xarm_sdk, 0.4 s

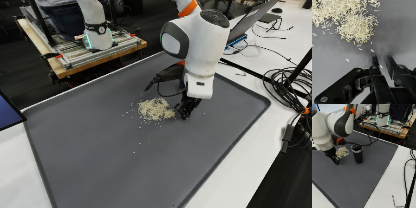R 718 -16 15, -3 -2 -100, 3 100 -2, 19. Camera 921 -353 463, -52 46 -72, 65 76 2
arm.set_servo_cartesian([718.2, -15.8, 14.9, -178.8, -1.7, 178.3])
arm.set_gripper_position(182)

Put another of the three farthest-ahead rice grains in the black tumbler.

arm.set_servo_cartesian([725.6, -14.3, 9.6, -180.3, -0.5, 179.0])
arm.set_gripper_position(181)
